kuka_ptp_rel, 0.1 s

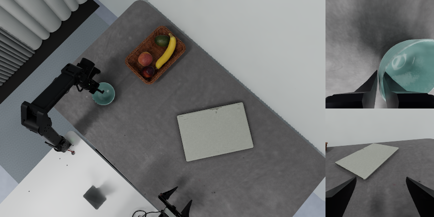R joints 1 1 1 -11 1 6, 240 -306 128, 98 -1 -21, -3 -100 -9, 88. L joints 17 107 77 -60 9 7, 326 377 47, 1 -14 -99, 19 -97 14, 6. Camera 382 -54 1199, 9 8 -99, 67 -75 0

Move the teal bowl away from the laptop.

L: PTP_REL {A1 -0.02, A2 -0.29, A3 -0.26, A4 0.26, A5 0.11, A6 0.07}
L: GRIP(0.5)
